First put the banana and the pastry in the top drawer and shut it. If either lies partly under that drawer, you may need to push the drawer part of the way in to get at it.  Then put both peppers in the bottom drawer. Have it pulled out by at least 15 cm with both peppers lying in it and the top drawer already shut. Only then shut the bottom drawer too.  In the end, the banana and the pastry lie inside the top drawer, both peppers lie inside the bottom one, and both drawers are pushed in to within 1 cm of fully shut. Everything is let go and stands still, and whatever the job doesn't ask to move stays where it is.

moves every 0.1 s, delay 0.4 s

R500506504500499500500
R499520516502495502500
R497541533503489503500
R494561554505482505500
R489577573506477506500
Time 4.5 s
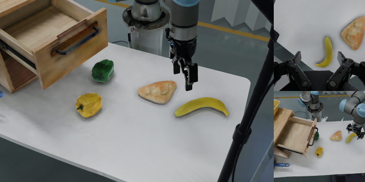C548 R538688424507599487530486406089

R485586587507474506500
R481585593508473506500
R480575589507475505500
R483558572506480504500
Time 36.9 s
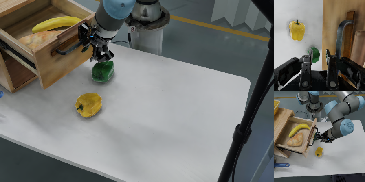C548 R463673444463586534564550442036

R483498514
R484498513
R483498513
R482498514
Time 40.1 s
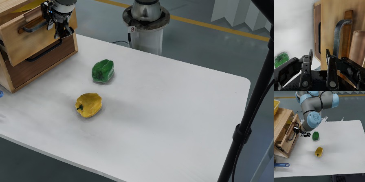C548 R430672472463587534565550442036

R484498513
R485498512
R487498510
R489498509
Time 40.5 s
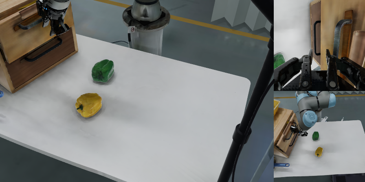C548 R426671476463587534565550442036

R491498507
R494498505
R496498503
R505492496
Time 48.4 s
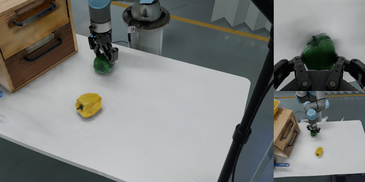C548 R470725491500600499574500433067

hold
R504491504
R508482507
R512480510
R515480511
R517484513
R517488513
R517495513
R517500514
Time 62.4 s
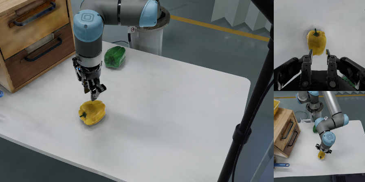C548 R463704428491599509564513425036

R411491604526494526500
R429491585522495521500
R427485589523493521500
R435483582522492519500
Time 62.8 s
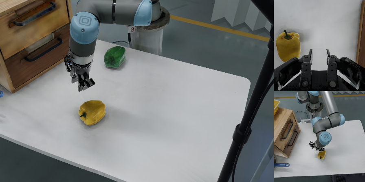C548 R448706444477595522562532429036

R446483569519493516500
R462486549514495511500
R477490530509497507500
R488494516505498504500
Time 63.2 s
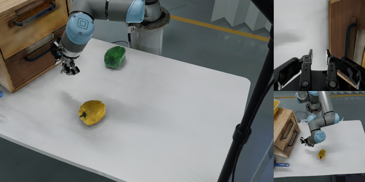C548 R430705466459582539557556440036

R494496507502499502500
R497497503
R499498501
R499498500
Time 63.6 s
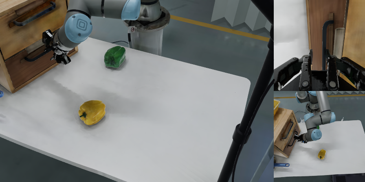C548 R420702480449572547553569451036

hold
hold
hold
hold
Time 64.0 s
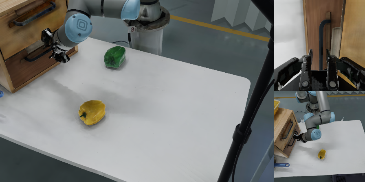C548 R419701481448571548553571453036

hold
R498505503
R495509506
R492513509
R492513509
R492512508
R493511507
R494509505
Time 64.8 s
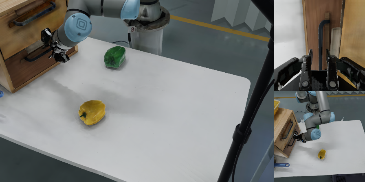C548 R418702482448571547553571452036

R496508504
R497506503501500500484
R498505502501500500484
R501503500501500500484
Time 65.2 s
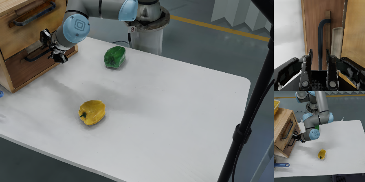C548 R416704484448571547553570452036

R504503497
R509502493
R513502489
R516501486
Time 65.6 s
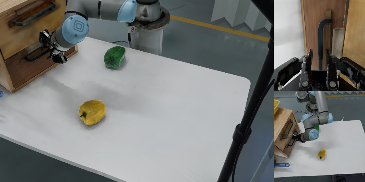C548 R415705484448571547553571452029

R518501484
R519501483
R520502483
R520502483
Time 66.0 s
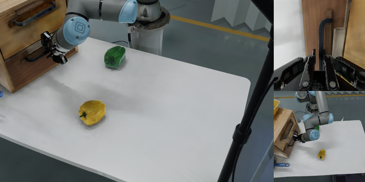C548 R417705483448571548552571453020

R517502485
R517502485
R517502485
R518502484
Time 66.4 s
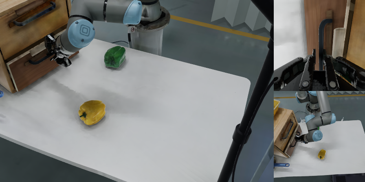C548 R421705480448571548552571453020

R519502483
R519502483
R520502483
R520502483
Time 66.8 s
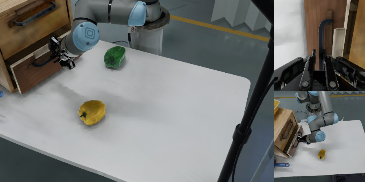C548 R425705476448571548552571453020

R517502485
R517502485
R517502485
R518502484
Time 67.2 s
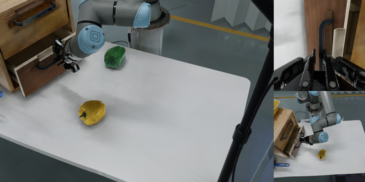C548 R429705472448571548552571453020

R519502483
R519502483
R520502483
R520502483
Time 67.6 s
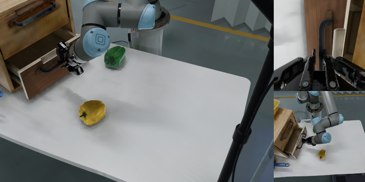C548 R433705469448571548552571453020

R517502485
R517502485
R517502485
R518502484
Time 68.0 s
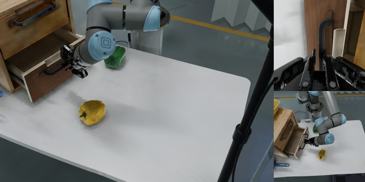C548 R437705465448571548552571453020

R519502483
R519502483
R519502483
R520502483
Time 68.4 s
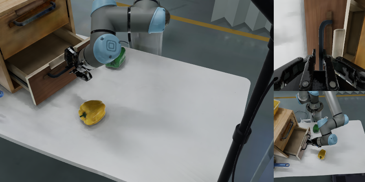C548 R441705461448571548552571453020

R517502485
R515502486
R514502487
R512502490
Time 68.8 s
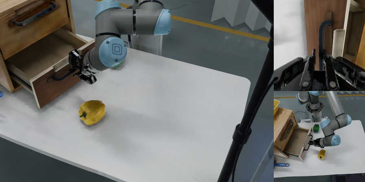C548 R445705457448571548553571453020

R510502492
R512495490
R515488487
R519475484497501498500
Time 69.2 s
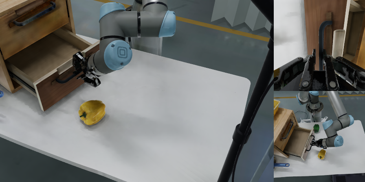C548 R449705454448571548553571453020

R522464483495501495500
R525457481490502490540
R528451479485503486540
R523461484487503487540
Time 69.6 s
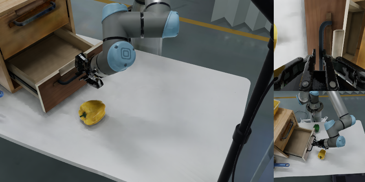C548 R452704452448571548553571453020

R516473488490502491540
R509484493494502494540
R505492496497501497540
R502496498499500499529
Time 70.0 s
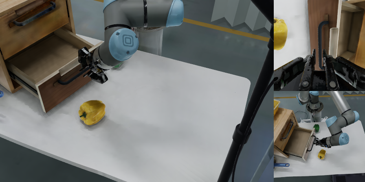C548 R457695447453577543556564447027

R501498499499500499529
R501499499500500500517
hold
hold
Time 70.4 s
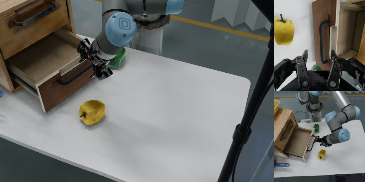C548 R460690445459582539559557442066

hold
hold
R500502501
R500502500
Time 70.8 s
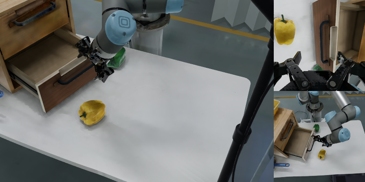C548 R460689445459583538559556442089

hold
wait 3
R500504499498501498500
R501515494495502494500
R503531486490505489500
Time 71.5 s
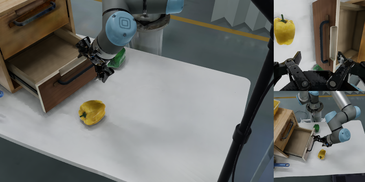C548 R460689445459583539559556442089

R504546478485507483500
R506558469480508478500
R506563461475508474500
R505560457473507473500
R503552457472505474500
R502541462475504478500
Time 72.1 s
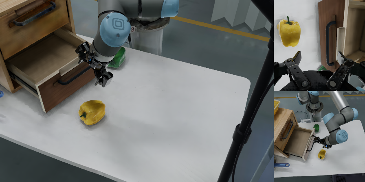C548 R461696442467588534561547436089

R501529471480502483500
R500518481486501489500
R500510489492501493500
R500505494496500497500
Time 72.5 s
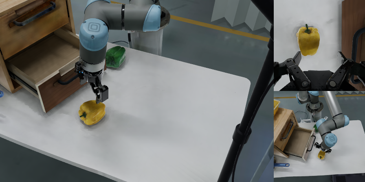C548 R462710432488598515564519425089

R500502497
hold
hold
hold
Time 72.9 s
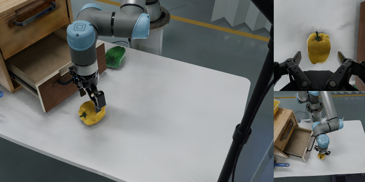C548 R462716426499600502564502423089

hold
R500506501
R500512500
R500512500
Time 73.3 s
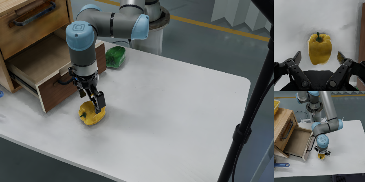C548 R462716426500600500564501423089

R500516500
R500518500
R500516500
R499515500
R499514500
R500512500
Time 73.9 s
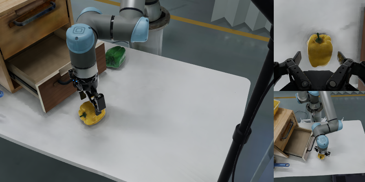C548 R462719426500600500564501423089

R500511500
R500508500
R500506500
R500504500
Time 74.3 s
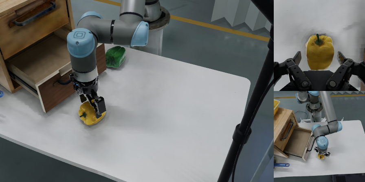C548 R462723426500600500564501423089

R500502500
R500501500500500500460
R500501500500500500460
R500500500500500500460
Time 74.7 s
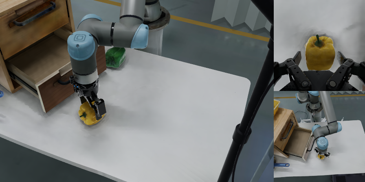C548 R462725426500600500564501423089

hold
R500500500500500500460
R500500500500500500460
R500500500500500500460
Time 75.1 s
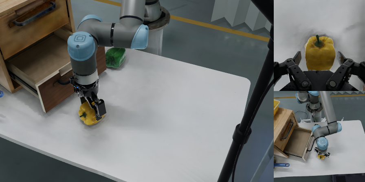C548 R462726426500600500564501423082

R500500500500500500460
hold
hold
hold
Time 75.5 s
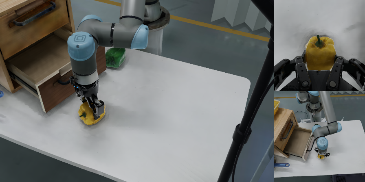C548 R462726426500600500564500423062

hold
R500489500
R500479500
R499460506500502500490
R497442511
R494428521499505500490
R492420530499507500490
R489417538499508500490
R491436532499506500490
